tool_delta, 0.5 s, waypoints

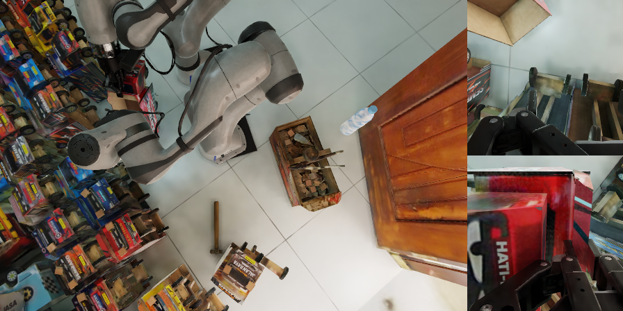R -406 903 432, -8 91 -41, -17 -42 -89, 14. L -356 871 193, -14 97 18, 66 23 -72, 75. Camera 1229, 1 98 21, 100 -1 0

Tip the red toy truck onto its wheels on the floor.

R488494495500518463486 L528508517509529467492
